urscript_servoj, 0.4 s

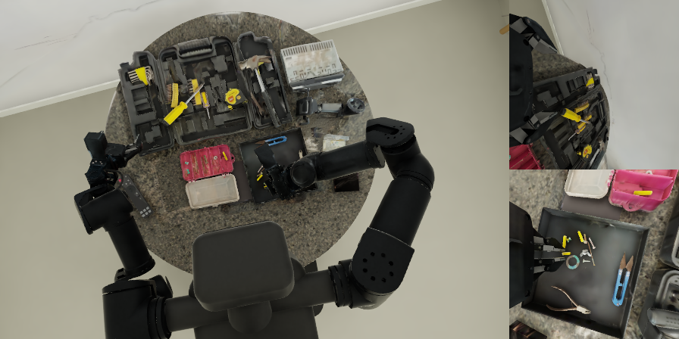R joints -62 -41 120 -111 -125 15 -57, 217 -128 25, 0 0 -100, 31 -95 0, 13. L joints 10 8 16 -114 -12 47 -40, 460 324 144, 77 -24 -59, -28 -96 2, 107. Camera 194 -41 1270, 7 -2 -100, -18 -98 0
servoj([-1.0867, -0.7123, 2.0869, -1.9379, -2.1782, 0.2703, -0.9923]) # right
rq_move(223) # right
servoj([0.1675, 0.1402, 0.2727, -1.9925, -0.2026, 0.8145, -0.7011]) # left
rq_move(0) # left

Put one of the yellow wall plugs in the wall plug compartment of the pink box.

servoj([-1.0715, -0.6989, 2.0928, -1.9072, -2.1672, 0.2679, -0.9662]) # right
rq_move(255) # right
